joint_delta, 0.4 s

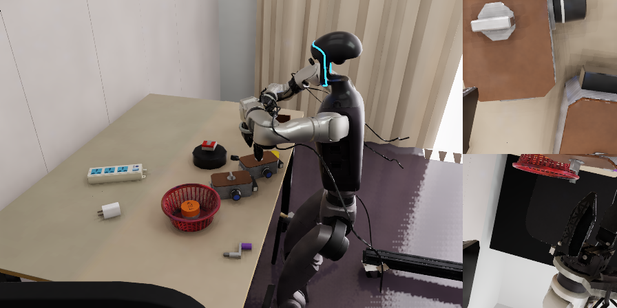R joints -80 -68 117 26 -87 52 -61, 304 -105 146, 16 95 -26, -97 11 -21, 81. L joints -92 58 -75 -15 -14 10 -79, 243 73 113, -8 -15 -99, -62 78 -7, 81. Camera -97 1120 756, 32 -80 -51, -93 -37 0

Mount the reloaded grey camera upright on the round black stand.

R500500500500500500500501 L458399471501437643538501
